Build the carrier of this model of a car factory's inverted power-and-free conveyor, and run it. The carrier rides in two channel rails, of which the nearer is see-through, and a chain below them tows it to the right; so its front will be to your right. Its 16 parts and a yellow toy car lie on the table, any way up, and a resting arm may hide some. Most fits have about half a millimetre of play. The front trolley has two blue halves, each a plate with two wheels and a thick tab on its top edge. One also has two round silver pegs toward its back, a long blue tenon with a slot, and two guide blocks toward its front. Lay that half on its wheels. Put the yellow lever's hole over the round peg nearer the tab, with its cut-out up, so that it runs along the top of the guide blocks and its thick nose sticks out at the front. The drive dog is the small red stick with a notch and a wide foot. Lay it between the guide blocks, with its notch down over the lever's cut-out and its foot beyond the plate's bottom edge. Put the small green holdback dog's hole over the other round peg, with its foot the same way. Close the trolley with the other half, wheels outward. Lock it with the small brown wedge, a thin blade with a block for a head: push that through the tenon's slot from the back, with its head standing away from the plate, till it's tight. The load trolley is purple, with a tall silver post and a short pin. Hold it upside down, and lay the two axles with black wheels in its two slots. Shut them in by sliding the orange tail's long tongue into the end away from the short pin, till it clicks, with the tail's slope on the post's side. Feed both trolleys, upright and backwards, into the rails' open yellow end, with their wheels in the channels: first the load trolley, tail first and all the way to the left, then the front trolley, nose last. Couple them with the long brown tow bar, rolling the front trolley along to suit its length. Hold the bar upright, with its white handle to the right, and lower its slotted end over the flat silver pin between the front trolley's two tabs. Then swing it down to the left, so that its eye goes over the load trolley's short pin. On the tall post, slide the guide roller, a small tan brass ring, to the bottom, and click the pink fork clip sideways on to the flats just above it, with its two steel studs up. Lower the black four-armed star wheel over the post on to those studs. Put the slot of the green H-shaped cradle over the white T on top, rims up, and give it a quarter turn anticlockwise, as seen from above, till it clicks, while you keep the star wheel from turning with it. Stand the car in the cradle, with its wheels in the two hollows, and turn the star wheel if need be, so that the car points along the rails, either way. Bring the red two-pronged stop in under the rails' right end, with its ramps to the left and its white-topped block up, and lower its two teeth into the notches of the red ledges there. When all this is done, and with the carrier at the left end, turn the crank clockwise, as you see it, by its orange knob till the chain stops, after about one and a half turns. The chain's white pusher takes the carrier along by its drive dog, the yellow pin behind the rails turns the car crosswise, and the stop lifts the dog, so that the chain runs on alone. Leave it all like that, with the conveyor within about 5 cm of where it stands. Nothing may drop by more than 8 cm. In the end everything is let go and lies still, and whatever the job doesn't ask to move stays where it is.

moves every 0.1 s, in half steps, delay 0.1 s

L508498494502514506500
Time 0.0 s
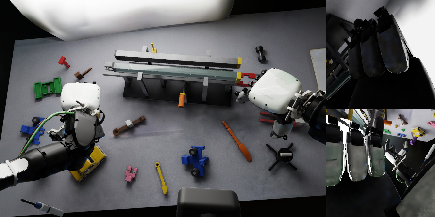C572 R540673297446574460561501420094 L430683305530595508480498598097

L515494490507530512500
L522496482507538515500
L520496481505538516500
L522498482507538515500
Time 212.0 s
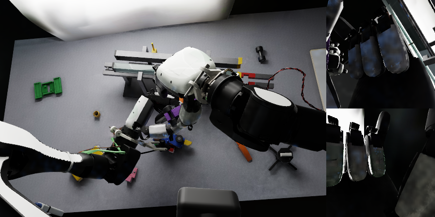C572 R489642295431559459550498413058 L493665297586450497503500600010

hold
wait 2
R514494514500508503500
R530488527501514504500
R548490543502518509500
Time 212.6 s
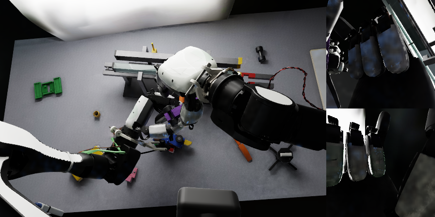C572 R491641297429558461547498412058 L493665297586450498503500600010

R557494554500522513500
R564500559499524514500
R565508558500520513500
R567514557502518512500
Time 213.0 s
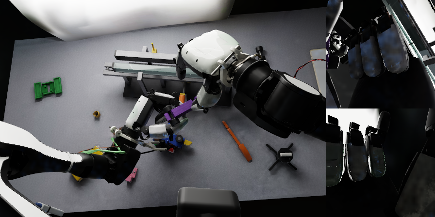C572 R500640307420552470536502407058 L493665297586450498503500600010

R568518555502516512500
R568522555500514510500
R565528555501514507500
R564530553502514506500
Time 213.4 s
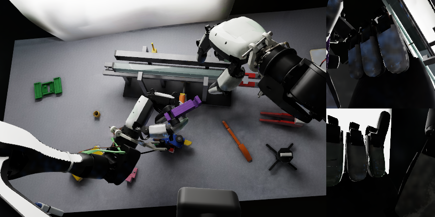C572 R513644318414546479527506404058 L493665297586450498503500600010

R562536550503510503500
R560540549501508502500
R559542547500508500500
R556546547500508497500
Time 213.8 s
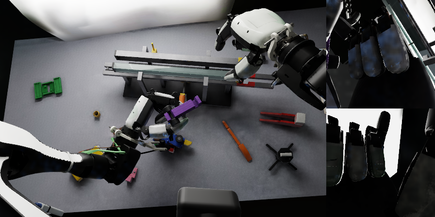C572 R521650326412545483522508403058 L493665297586450498503500600010

R551550546501506494500
R545550543501502494500
R542552538499500496500
R540554540499502493500
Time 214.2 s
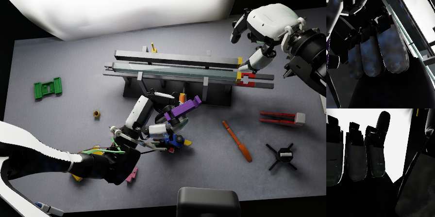C572 R531658334413547486520508402058 L493665297586450498503500600010

R543558540499502493500
R542558538501500492500
R540560537500500490500
R540562537500500490500
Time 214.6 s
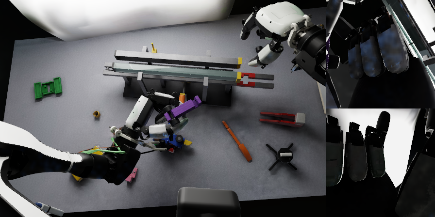C572 R539668342416552487519508402058 L493665297586450498503500600010

R536564535500500490500
R536564535500498490500
R533564535501498492500
R532566533500502490500
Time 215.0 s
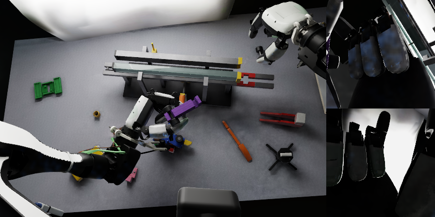C572 R547679349419557487520507402058 L493665297586450498503500600010

R531568532496504488500
R526564528494504489500
R514546520496502493500
R510538515498502494500
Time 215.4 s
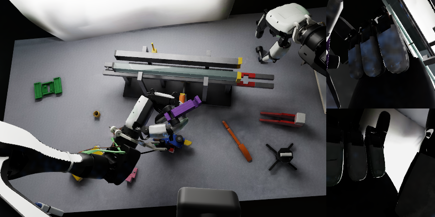C572 R554689354422562489517504402058 L493665297586450498503500600010

R509536514498502494500
R507534512498504494500
R506528511498504494500
R502524506
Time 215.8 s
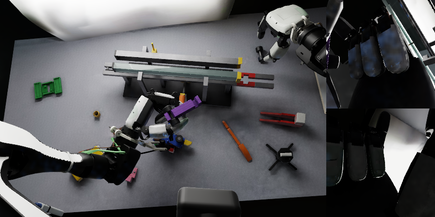C572 R556695357425565490515502401058 L493665297586450498503500600010

R504520505497502497500
R504518505
R504516505
R504516505499500496500
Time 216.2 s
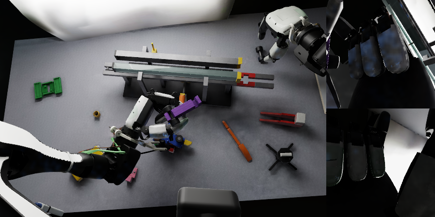C572 R557698358425566491513501401058 L493665297586450498503500600010

R503514503
R500510503
R498506501
R498504501
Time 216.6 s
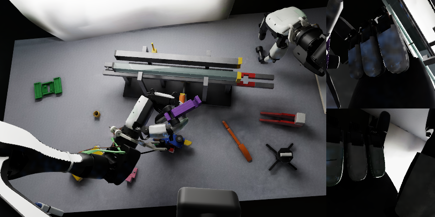C572 R558699359427567491513501401058 L493665297586450498503500600010

hold
hold
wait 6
R497522500
R493542501
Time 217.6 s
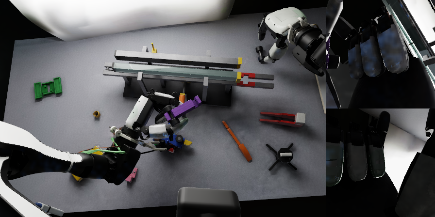C572 R557700359426567491513501401058 L493665297586450498503500600010

R490548498
R488542494
R490528498
R493520498
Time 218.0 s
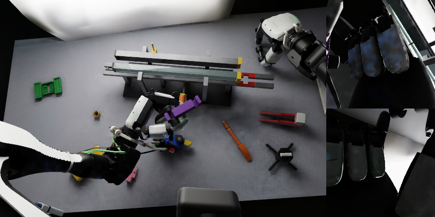C572 R556708358426567490514500401058 L493665297586450498503500600010

R497514500500500500492
R499510498500500500492
R499508498500500500460
R497508497499498498460
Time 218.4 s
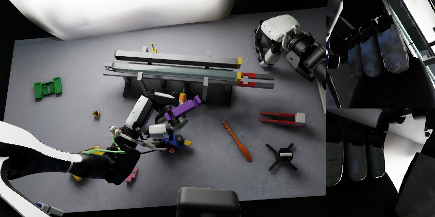C572 R556708359426566491513501401046 L493665297586450498503500600010

R495508497499498498460
R495508497499498498460
R495508497499500498460
R495492497
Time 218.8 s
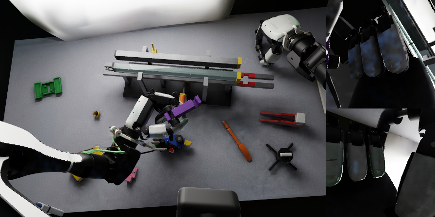C572 R556708359426566492513502401046 L493665297586450498503500600010

R496478495
R499452498
R503434500
R506444508
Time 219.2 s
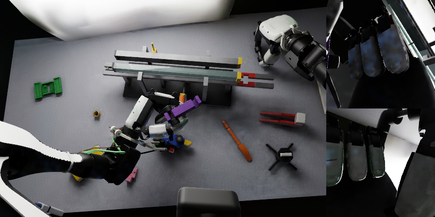C572 R554704357427568488515499401046 L493665297586450498503500600010

R509466508
R508488504
R504494502
R501496502
